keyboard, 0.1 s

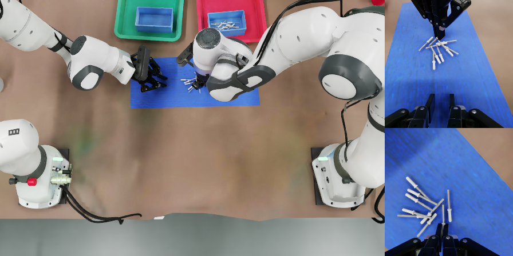R 34 1242 467, 0 100 0, 66 0 75, 5. L -126 1240 471, 69 72 -7, -11 0 -99, 24. Camera 1257, -1 97 23, 100 1 0

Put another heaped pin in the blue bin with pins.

R> d1 r6 s1 x5
